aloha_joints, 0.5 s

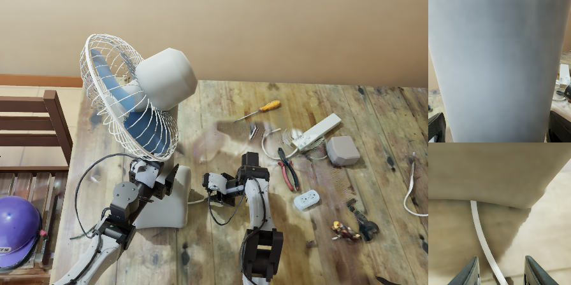R joints -7 155 141 -68 -44 -91, 546 -181 38, 18 68 -72, 98 -11 14, 35. L joints -23 108 75 31 8 0, 523 -23 289, 85 -52 -2, -52 -85 0, 76. Camera -4 -3 1152, 56 -16 -81, -8 -99 13
[-0.410, 1.881, 1.316, 0.549, 0.136, 0.003, 0.77, -0.127, 2.702, 2.454, -1.195, -0.762, -1.592, 0.36]

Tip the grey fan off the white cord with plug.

[-0.418, 1.887, 1.334, 0.543, 0.111, -0.004, 0.77, -0.119, 2.705, 2.438, -1.178, -0.751, -1.581, 0.35]
